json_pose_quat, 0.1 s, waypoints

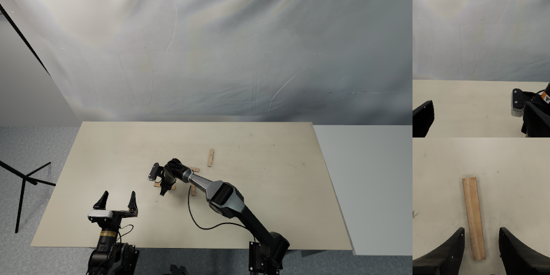R 314 152 34, 8 27 -96, 95 -32 -1, 41. L 186 290 236, 100 -3 -2, -3 -100 1, 100. Camera -99 -50 1043, 56 1 -83, 0 -100 -1
{"right": {"position": [0.314, 0.152, 0.034], "rotation": [0.087, -0.804, -0.578, -0.111], "gripper": 0.041}, "left": {"position": [0.186, 0.290, 0.236], "rotation": [0.015, 0.713, -0.005, 0.701], "gripper": 0.100}}

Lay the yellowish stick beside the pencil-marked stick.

{"right": {"position": [0.308, 0.168, 0.015], "rotation": [0.100, -0.760, -0.631, -0.120], "gripper": 0.042}}
